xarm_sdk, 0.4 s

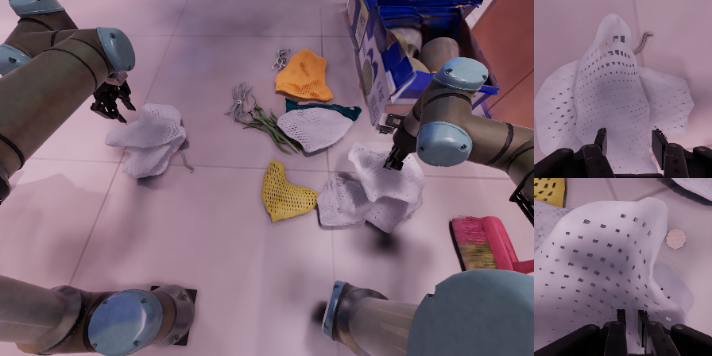R 445 -311 141, -1 0 -100, 93 -38 -1, 15. L 541 500 215, 0 0 -100, -99 13 0, 49. Camera 72 -2 754, 45 7 -89, 8 -100 -4
right.set_servo_cartesian([444.8, -310.8, 141.4, -179.6, 0.1, 67.9])
right.set_gripper_position(144)
left.set_servo_cartesian([541.2, 500.4, 215.5, 179.8, 0.2, -97.2])
left.set_gripper_position(479)

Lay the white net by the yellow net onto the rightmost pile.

right.set_servo_cartesian([429.5, -362.4, 104.5, -179.7, 0.2, 67.9])
right.set_gripper_position(0)
left.set_servo_cartesian([541.1, 500.4, 215.3, 179.8, 0.2, -97.3])
left.set_gripper_position(482)
